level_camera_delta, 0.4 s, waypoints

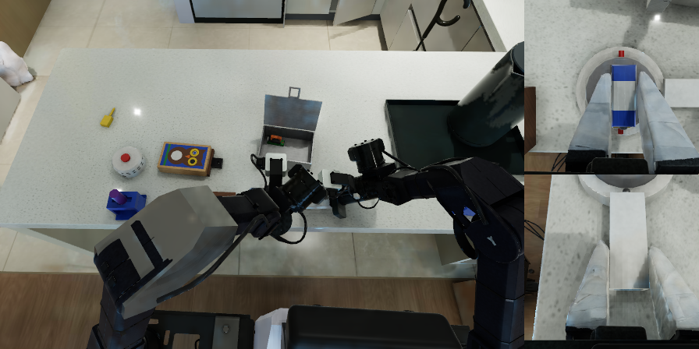R 116 674 255, -82 58 1, 1 -1 100, 26. L 25 629 260, 2 80 60, 100 0 -2, 16. Camera 691, 0 90 43, 100 0 0

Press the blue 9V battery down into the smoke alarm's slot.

R501502498498501498474 L500509500500499500484
